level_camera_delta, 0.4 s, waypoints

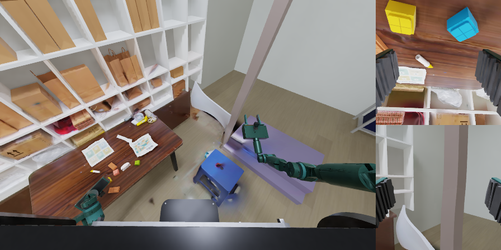R 457 647 613, 1 -33 94, 100 -1 -1, 80. L -556 798 183, -53 77 36, -54 3 -84, 65. Base. Camera 891, -1 77 64, 100 1 0

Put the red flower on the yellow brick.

L473535440490463473499 B500500500
